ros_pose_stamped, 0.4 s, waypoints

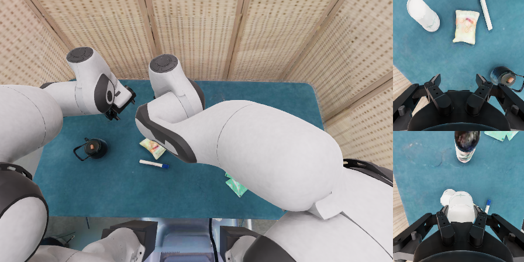R 482 70 188, 0 2 -100, -100 0 0, 60. L 532 291 159, 2 -2 -100, -85 53 -3, 85. Camera 173 -28 869, 37 1 -93, 6 -100 1
right_pose: {position: {x: 0.4823, y: 0.0704, z: 0.1880}, orientation: {x: -0.707, y: 0.707, z: 0.007, w: 0.005}}
right_gripper: {position: 0.0599}
left_pose: {position: {x: 0.5320, y: 0.2906, z: 0.1589}, orientation: {x: -0.483, y: 0.876, z: -0.013, w: 0.007}}
left_gripper: {position: 0.0847}

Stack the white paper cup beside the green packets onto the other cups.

right_pose: {position: {x: 0.5367, y: 0.0891, z: 0.1481}, orientation: {x: -0.700, y: 0.714, z: 0.001, w: -0.003}}
right_gripper: {position: 0.0600}
left_pose: {position: {x: 0.5182, y: 0.2958, z: 0.1648}, orientation: {x: -0.477, y: 0.879, z: -0.003, w: -0.003}}
left_gripper: {position: 0.0849}
